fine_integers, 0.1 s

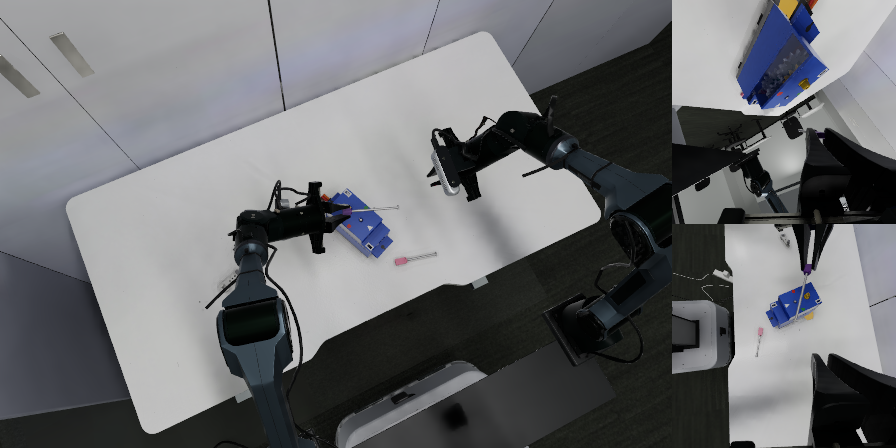R 368 -166 249, 14 44 -89, 99 -5 13, 15. L 396 23 186, -4 -85 -53, 83 -32 46, 14. Camera 132 192 1229, 23 -13 -96, -43 -90 2
36799,-16574,24919,-20305,-20009,-6205,1544,39641,2258,18628,19465,10048,-6096,1390

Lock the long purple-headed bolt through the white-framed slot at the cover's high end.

35349,-20033,26357,-20062,-20045,-6078,1662,40212,2045,19623,20455,8582,-4995,0
